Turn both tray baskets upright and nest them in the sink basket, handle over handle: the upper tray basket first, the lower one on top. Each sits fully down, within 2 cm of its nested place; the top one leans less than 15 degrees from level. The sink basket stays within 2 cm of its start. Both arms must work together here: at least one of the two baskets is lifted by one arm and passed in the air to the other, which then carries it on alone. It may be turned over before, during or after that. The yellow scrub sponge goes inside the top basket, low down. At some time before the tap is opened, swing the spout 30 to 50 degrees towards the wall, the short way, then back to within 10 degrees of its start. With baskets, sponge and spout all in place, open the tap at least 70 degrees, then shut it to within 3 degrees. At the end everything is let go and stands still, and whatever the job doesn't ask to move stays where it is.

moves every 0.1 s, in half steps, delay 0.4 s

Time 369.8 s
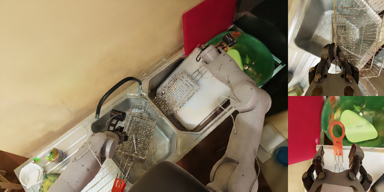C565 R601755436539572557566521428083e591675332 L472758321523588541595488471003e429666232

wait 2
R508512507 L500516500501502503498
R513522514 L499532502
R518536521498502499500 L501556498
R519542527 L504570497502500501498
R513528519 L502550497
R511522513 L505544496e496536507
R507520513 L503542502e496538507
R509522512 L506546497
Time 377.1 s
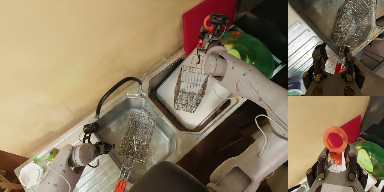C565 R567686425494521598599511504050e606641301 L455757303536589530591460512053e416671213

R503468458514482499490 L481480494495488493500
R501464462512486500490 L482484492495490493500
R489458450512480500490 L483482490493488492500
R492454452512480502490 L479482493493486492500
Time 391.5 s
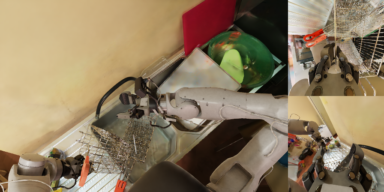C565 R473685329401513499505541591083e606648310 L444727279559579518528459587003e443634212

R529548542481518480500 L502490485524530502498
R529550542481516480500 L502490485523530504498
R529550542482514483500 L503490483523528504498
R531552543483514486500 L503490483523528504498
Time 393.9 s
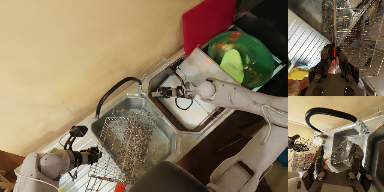C565 R510739367408538509537581546083e619675317 L455721292550582526586451488003e438635206

R539550533486504508500 L533512560516512516498
R534546533489504508500 L531512552514510512498
R532550529488504505500 L530524549511506513498e509512533
R527552529486504504500 L531536552511504518498e512514539
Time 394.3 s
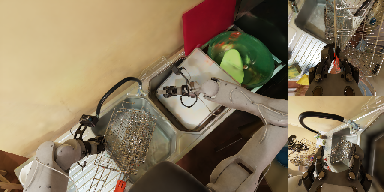C565 R517747372406534507534586538083e620683319 L460721303545583533589462475003e440635212

R519546522491502500500 L533530539509504512498
R507546516494500499500 L530538533505500512498
R499538518494502503500e467524523 L527552534504496514498
R498534512493502501500e479526513 L528546523503500511498
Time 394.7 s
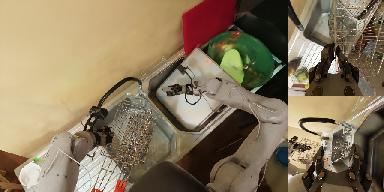C565 R523755379404528508529591530083e616688322 L464725314536585538591475468003e444636219

R492528509 L520542514501500507498
R483520509497500501500 L514542512501498507498e499520522
R480518507 L513542510500498504498e495520520
R484516505 L517532507501498503498
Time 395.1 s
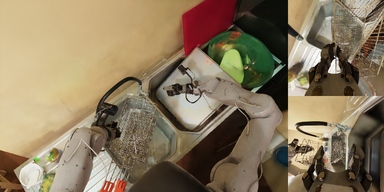C565 R524762382404527507528593525083e609690327 L469733320529587541594484468003e448638225

R491510504497500501500e500518500 L510520506
R489506503e504518497 L510518503
R488504505 L507518504
R485506503 L505520503
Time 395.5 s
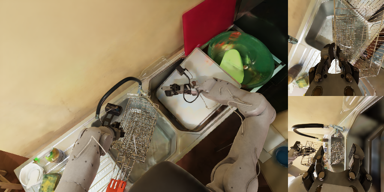C565 R521766383404527507528593524083e606692329 L470740321523588541595488471003e449640229

R485504503 L503518504
R487502502 L503516504501498503498
R487502502e500512500 L503514504
R486502504e501514498 L505514503e494510506
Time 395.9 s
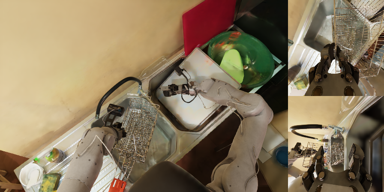C565 R518767384404527507528593523083e605695329 L472743322524588541595488471003e449642231

R493502505 L504514500e491510504
R498502503 L504506500
L505502503
L504500505
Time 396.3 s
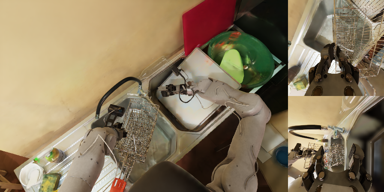C565 R516767384404527506527593523083e604696330 L471746322521588541595490472003e449643232

L503502502
L503502502
hold
hold
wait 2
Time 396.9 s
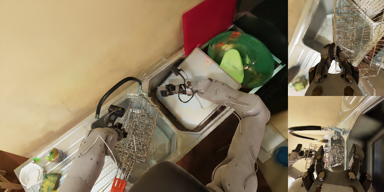C565 R515767384404527507527593523083e604696330 L472746322522588542595490472003e449643233

hold
R500500500500500500460 L502514501
R500500500500500500460 L502530501
R500500500500500500460 L500556500
R500500500500500500472 L496570500
R500500500500500500483 L497548496e484532516
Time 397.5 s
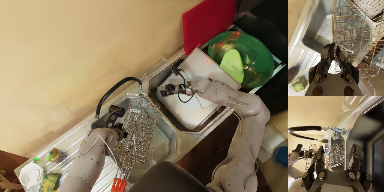C565 R515767384404527507527593523071e603696330 L472747322522588542595490472003e448645234

R500500500500500500493 L499542497e482530511
Re509510496 L501540503
Re510510494 L501546498
L499534497
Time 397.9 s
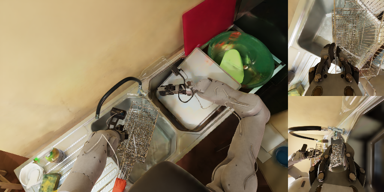C565 R515767384404527507527593523025e604697330 L472758322522588542595490471003e447650237

L498528499
L498524499
L498522499
L498518499
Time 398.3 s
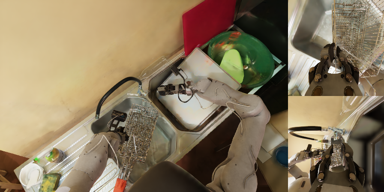C565 R515768384404527507527593523024e604697329 L472765322522588542595490472003e446655240

L500516500e492514502
L499516497e490514501
L501512498
L502512501
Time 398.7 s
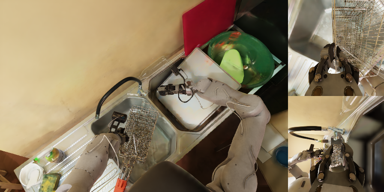C565 R515767384404526507527593523024e605698329 L472769323522588542595490472003e445657241

Re507510495 L502508501
Re507510495 L500504500
hold
hold
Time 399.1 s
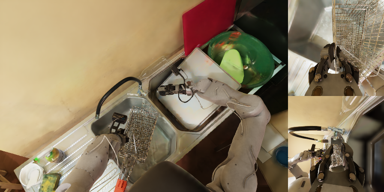C565 R515767384404527507527593523024e605698329 L472772322522588542595490472003e444659242

hold
hold
hold
hold
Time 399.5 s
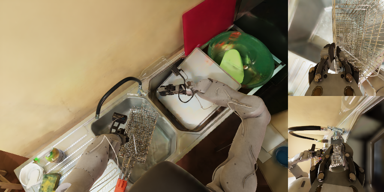C565 R516768384404527507528593523024e606699329 L472772322522588542595490472003e444660242

hold
L500500500500502500540
L500500500500502500540
L498502499500500500540
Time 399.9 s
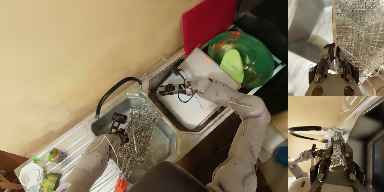C565 R515767384404526507527593523024e606699329 L472772322522588542595490472003e444660242

L499502497500500500540
L499502497500500500540
L499502497500500500529
L498502499500500500514
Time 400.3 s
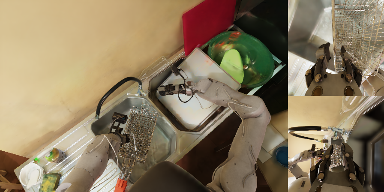C565 R515767384404527507527593523024e606699329 L472772323523588542595489471043e444660242

hold
hold
hold
hold
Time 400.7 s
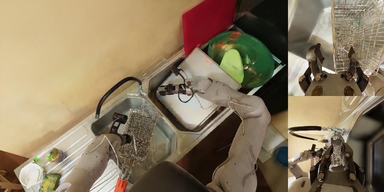C565 R515767384404527507527593523024e606699329 L473772323523588542595489471085e444660242

L496482491
L489462482
L481438473
L477426467500498500500
L465428460497494501500
L454434456497492501500e466460430
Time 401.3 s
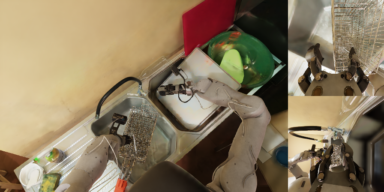C565 R515767384404527507527593523024e606699329 L471769320523588542595489471086e443657239

L448450454495490502500e462474433
L449460460496488500500
L455466466496490500500
L448470462495488502500
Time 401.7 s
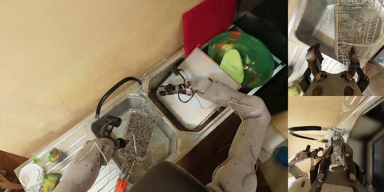C565 R515767384404527507527593523024e606699329 L464757312521589541596490474086e440648229

L445472460495488502500
L443472459493488501500e477492448
L442472460493488501500e475496447
L445472462495488502500
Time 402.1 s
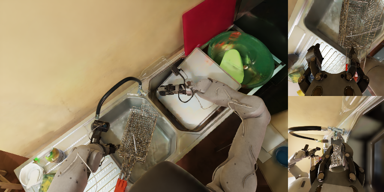C565 R515767384404527507527593523024e606699329 L454750304517591538598489482086e434644218

L444472461494488503500
L443474459494486503500
L443474459495486502500e485500450
L446476458493488501500e483504449
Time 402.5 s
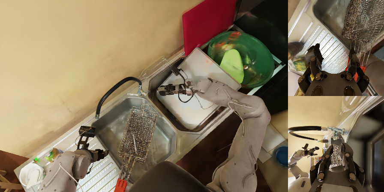C565 R515767384404527507527593523024e606699329 L442745295514593535599489491086e431642208

L449480455493486501500
L449484453495486502500
L452488450495486502500
L457496446492486502500
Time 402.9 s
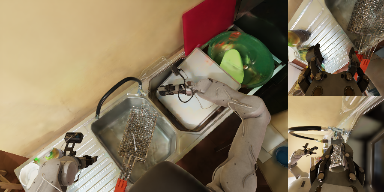C565 R515767384404527507527593523024e606699329 L431741286509595530599490501086e429641199

L459500442492486502500e488510452
L460504441492486502500e486516451
L464506441493484501500
L466510437492484502500
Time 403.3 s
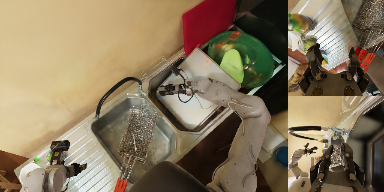C565 R515767384404527507527593523024e606699329 L421739276505596526599491511086e427641190

L466510437492486502500
L466510437490486501500
L467510440492484502500e492518457
L470510447495486502500e492520457
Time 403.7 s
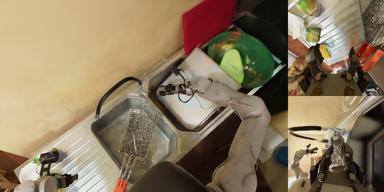C565 R515767384404527507527593523024e606699329 L413741264501598521597494523086e425643182

L482506462496492500500
L484504468496492500500
L485502473497492501500
L486502476497494501500
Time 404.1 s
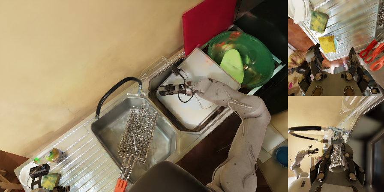C565 R515767384404527507527593523024e606699329 L407744252498599515594497533086e425645175

L490502481
L493502484497496501500
L493500487
L494500490
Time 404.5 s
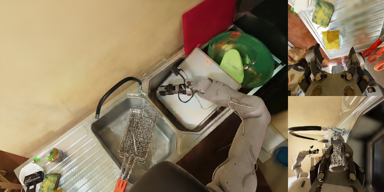C565 R515767384404527507527593523024e606699329 L404745246498599512593498537086e425646171

L492500489497498501500
L492500489
L493498492499496502500e497508489
L497498496e497508489
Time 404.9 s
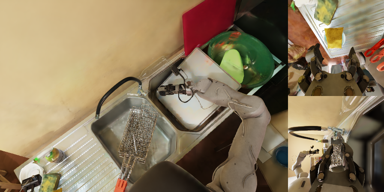C565 R515767384404527507527593523024e606699329 L402745243497599511592499539086e425647169

L503496502
L501496503
L499496502
L499496502
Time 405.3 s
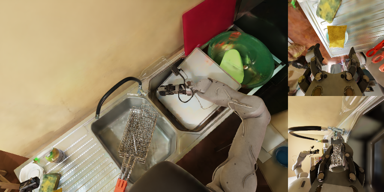C565 R515767384404527507527593523024e606699329 L401746241496600509591499541086e425647168

hold
hold
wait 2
L501518503
L500538504
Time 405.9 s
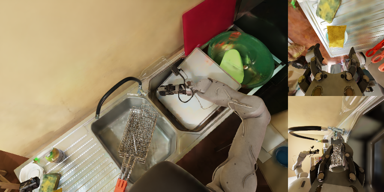C565 R515767384404527507527593523024e606699329 L401745241496599509591500541086e424648168

L502556501
L502554501
L502548501
L500534500e486518508
L501528498e488518505
L502524501
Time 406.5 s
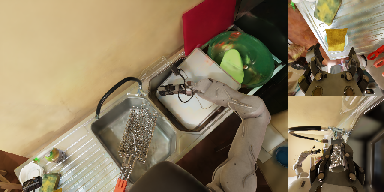C565 R515767384404527507527593523024e606699329 L401754243496599510591499541086e422650171

L502522501
L500518500
L500516500
L500516500500502500500
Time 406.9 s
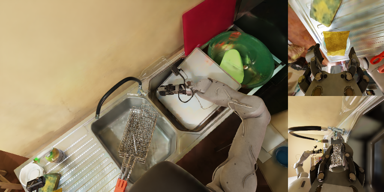C565 R515767384404527507527593523024e606699329 L401760243496599510591500541086e420653173

L500516500
L501516498
L501510498
L500504500
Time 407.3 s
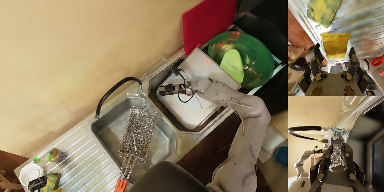C565 R515767384404527507527593523024e606699329 L401762243496599510591499541086e419654174

hold
hold
hold
hold
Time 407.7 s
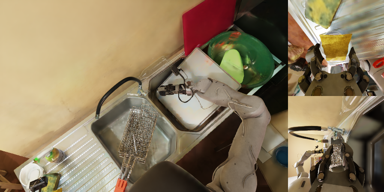C565 R515767384404527507527593523024e606699329 L401764243496599510591499540086e419655174

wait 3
L502500501500500500460
L502500501500500500460
L501500498500500500460
L501502498500500500460
L501502498500500500460
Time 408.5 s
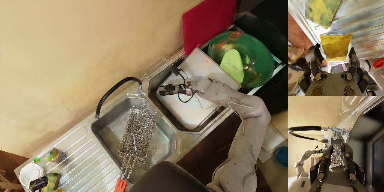C565 R515767384404527507527593523024e606699329 L401764243496599510592499540075e418655175

L501500498500500500460
L497476501
L495450504
L498428520503504499490
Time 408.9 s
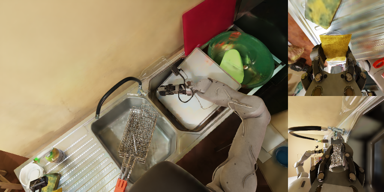C565 R515767384404527507527593523024e606699329 L401764243496599510592499540063e419654174

L501418531503510499490
L513426546505516503490
L525438558505520503490e503490511
L537462560504524500490e496498523
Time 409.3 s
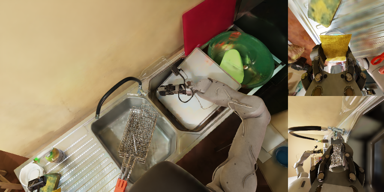C565 R515767384404527507527593523024e606699329 L402757244498600509592498539063e420652174

L539478565507524499490
L536490555505522498490
L538492556505522498490
L541494558504524500490
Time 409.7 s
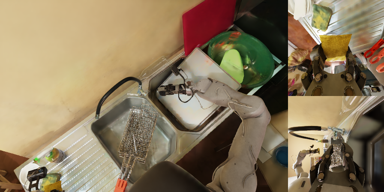C565 R515767384404527507527593523024e606699329 L406745254499599513596498526063e422649176

L544494561504526500490
L545496562505524498490e493508544
L545496562505524498490e493514544
L546496560505526498490
